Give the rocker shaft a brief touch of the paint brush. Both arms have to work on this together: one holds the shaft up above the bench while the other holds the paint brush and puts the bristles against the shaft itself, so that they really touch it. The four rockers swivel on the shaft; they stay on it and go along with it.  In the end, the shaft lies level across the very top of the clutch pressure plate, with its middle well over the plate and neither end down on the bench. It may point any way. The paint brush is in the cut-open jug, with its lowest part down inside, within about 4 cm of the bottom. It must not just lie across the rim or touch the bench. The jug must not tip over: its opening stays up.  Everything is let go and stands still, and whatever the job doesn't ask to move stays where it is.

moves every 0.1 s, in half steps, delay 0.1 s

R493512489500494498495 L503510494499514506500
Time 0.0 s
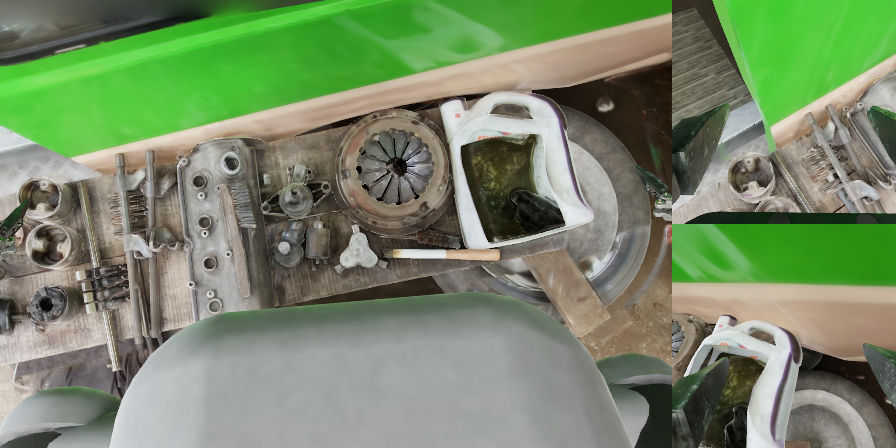C581 R610707309465559573589498545089e599668172 L387705296526557578595501467088e423684172

R487526480503486494495 L506520489498530514500
R484536472501484494492 L504530484498534516492e433446475
R484538472501484496494 L506532485498532514492e427436472
R484536472501484496492 L507536479494532513490
R486536472501486496494 L506532483496534516494
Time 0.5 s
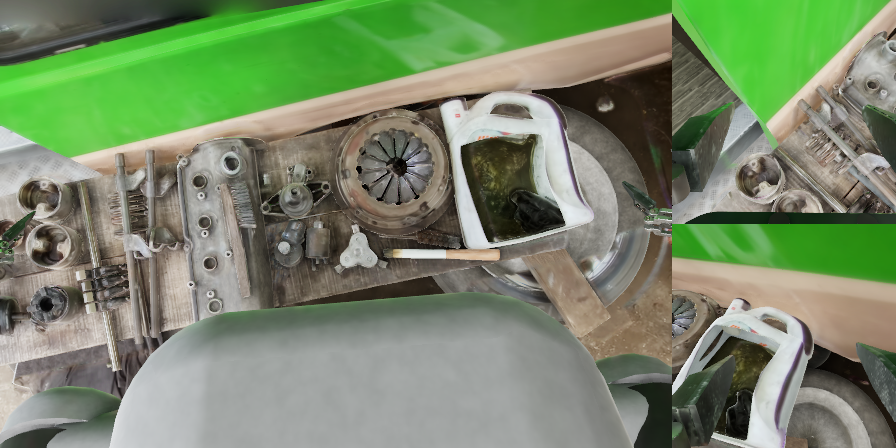C581 R607713305459559569583493556081e599666170 L389710294538561570582513444082e411676169

R484534472501484494492 L504530484496534516493e434444497
R484536472501484494494 L504530484496534514495e430432494
R484536472501484496492 L505534478496534516493
R484534472501484496494 L507534481496532516495
R486534472499484494492 L506530483496534516493e442440512
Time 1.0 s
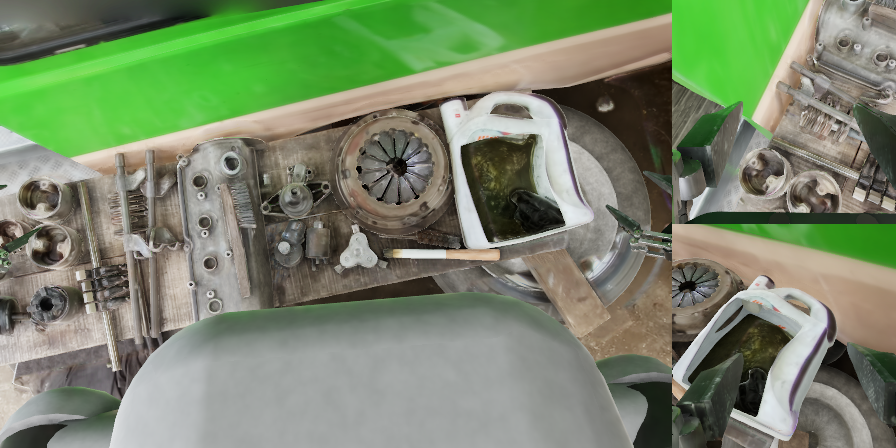C581 R602722297451560563572487568069e599665169 L391717290549569553555523420071e395663171

R483534474501484494494 L506526485498534514495e436426513
R483534474501484494492 L505532478496534516493
R484536472501484494495 L507532479496534516495
R483534474501484494492 L506528483496534516493e454448528
R483534474501484496494e512486500 L506526487498534514495e452440530
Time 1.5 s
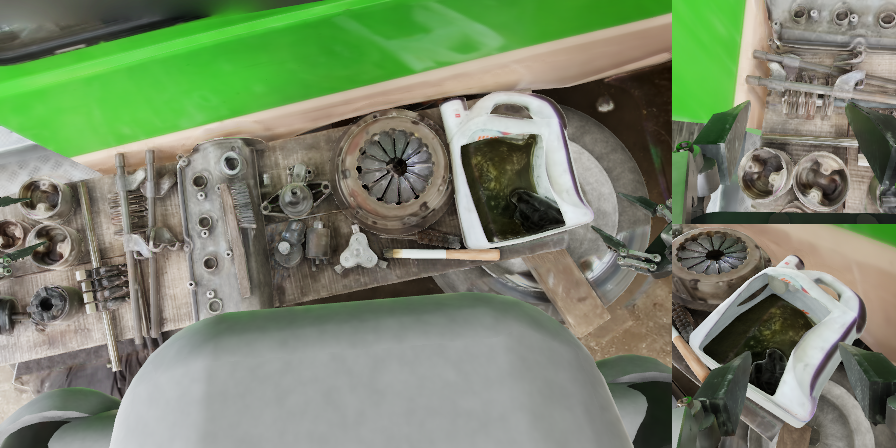C581 R598731291446563557561482577059e600663168 L392723287552577537524528407062e384651176

R483532474501484496492e514484500 L505530480496534516493
R484534472501484494494 L505532478496532516495
R484534472501484494492 L506526485498534516493
R483534474501484494494 L508524487498534516495e469460536
R483534474501484494492 L508524489500534514493e469458538
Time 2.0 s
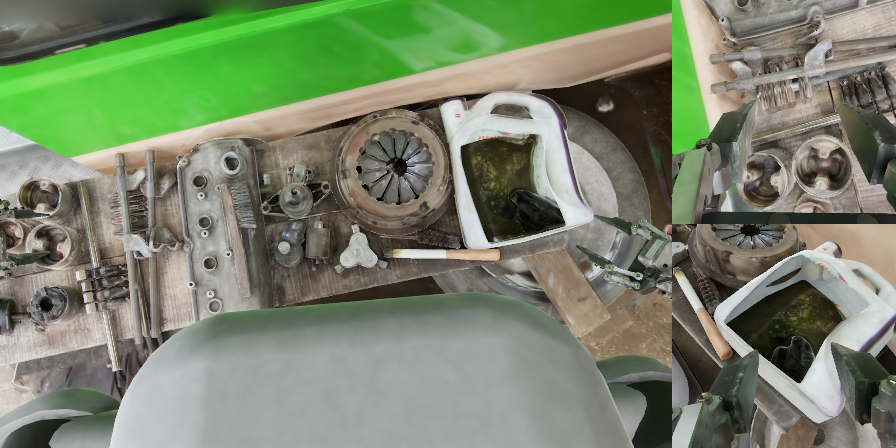C581 R595738284442564550549478584050e601662168 L393730283550584521493527404054e376643183

R483532475501484494494 L509528481498536514495
R483532475501484494492 L509528481496534516493
R483530475503484496494e511494506 L510524487498534516495
R483532475503484496492e511496506 L512522487500536514493
R485534474501484494495 L512524486498536514495
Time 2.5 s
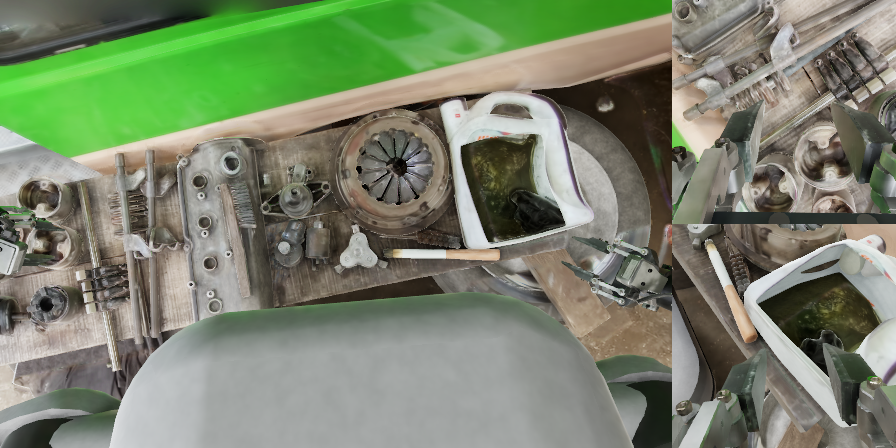C581 R590747277439567542534474591038e602662169 L394737279540592504457522413044e369634193

R483532479501484494492 L510524487498534514493
R482530483503484494494 L510522487498534514495
R479530489503484494493 L510524485498536516493e481456552
R479530493501486496500 L512524486498536516495e479446562
R476528499502488498500 L511528481496536514493
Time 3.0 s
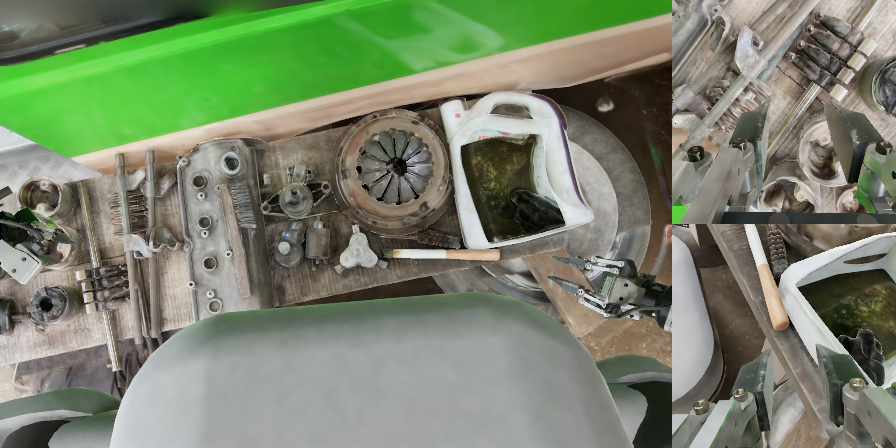C581 R586754273437570534520472594030e603663170 L395742277527596494432514428035e365626205

R478528501503490496500 L509534479496534514495
R475528505501490496500 L502538482498534516500
R473526508502490498500e514508518 L502546474496536516500
R474524511502490498500e518504519 L502550472494534515500
R479524505500492498500 L503546478496528512500
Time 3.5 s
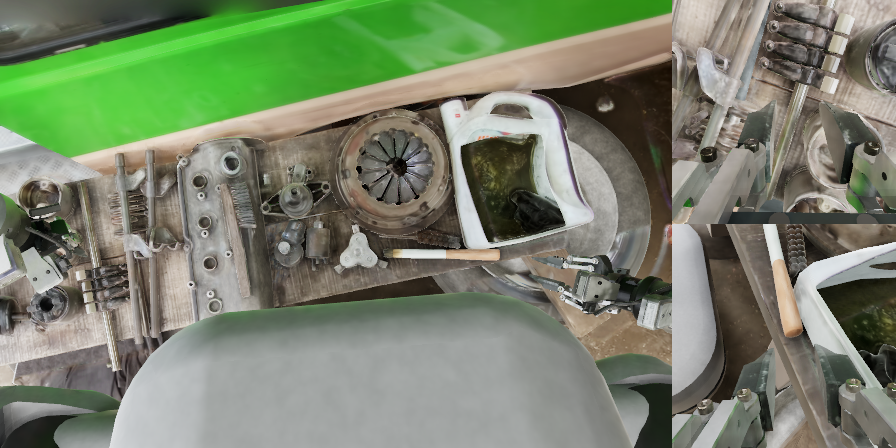C581 R580761273437571530511470595029e604666174 L396752275510599487412502453030e364609230

R483518508500494498500 L504536486497522508500
R489510505 L502520488497510504500e512496546
R491506505e519492509 L499516496499508504500e511496540
R493508505500498500500e523488511 L495520495499510506500
R492510497500494498500 L499520494499512506500
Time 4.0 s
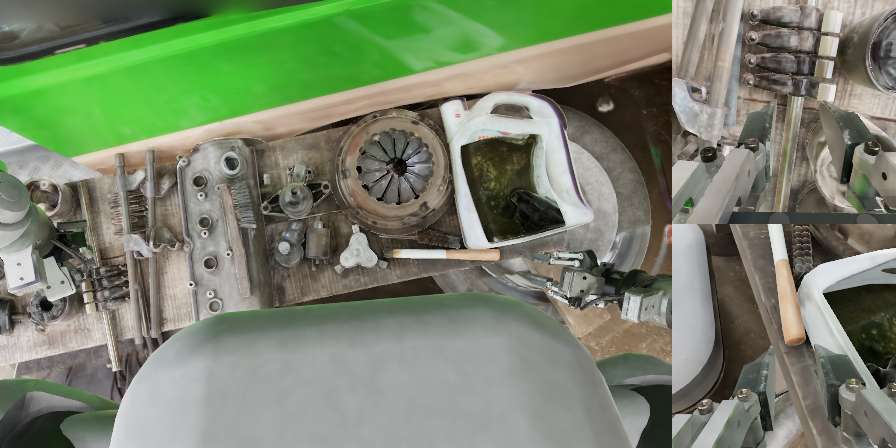C581 R577765275436572528507469595029e606667176 L396759273501599485406496467030e367607246

R494510499 L499516496499510504500
R494506503 L501512496499506504500
R494506503e521490511 L500512498499506504500
R494506503500498500500e525486511 L500512498500508502500
R497506495 L499512496500506502500
